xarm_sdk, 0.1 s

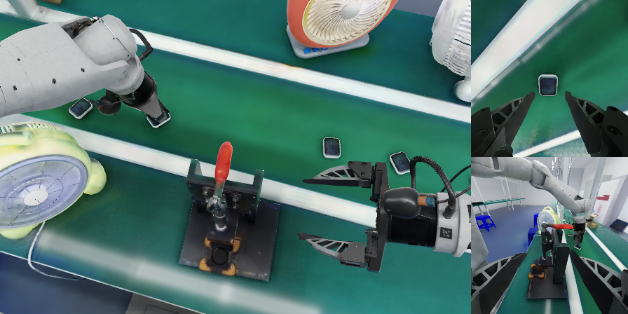R 289 -51 267, -7 95 -31, 100 7 0, 82. L 491 296 40, 17 -13 -98, 59 80 -1, 59. Camera 113 7 823, 37 10 -92, 27 -96 0
right.set_servo_cartesian([288.8, -51.1, 266.9, 179.7, -71.9, 94.4])
right.set_gripper_position(850)
left.set_servo_cartesian([490.6, 296.3, 39.7, -179.5, 12.3, 143.7])
left.set_gripper_position(614)

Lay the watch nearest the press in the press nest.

right.set_servo_cartesian([288.9, -50.9, 267.0, 179.6, -71.7, 94.5])
left.set_servo_cartesian([491.1, 299.1, 39.8, -179.6, 12.3, 143.7])
left.set_gripper_position(603)
